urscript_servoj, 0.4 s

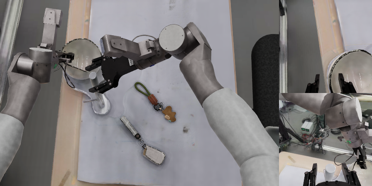R joints 66 -1 -65 -29 27 -3 72, 497 154 242, -20 85 -50, 97 23 0, 56. L joints -50 27 53 -50 -61 47 11, 646 280 77, 53 -6 -85, -12 -99 -1, 42. Camera 114 18 1183, 34 1 -94, 2 -100 0
servoj([1.1522, -0.0256, -1.1299, -0.5079, 0.4721, -0.0465, 1.2507]) # right
rq_move(51) # right
servoj([-0.8806, 0.4715, 0.9320, -0.8704, -1.0728, 0.8146, 0.1861]) # left
rq_move(103) # left

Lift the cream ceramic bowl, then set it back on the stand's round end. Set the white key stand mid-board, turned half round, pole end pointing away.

servoj([1.1522, -0.0255, -1.1304, -0.5122, 0.4724, -0.0458, 1.2504]) # right
rq_move(68) # right
servoj([-0.8783, 0.4721, 0.9316, -0.8711, -1.0730, 0.8147, 0.1868]) # left
rq_move(120) # left
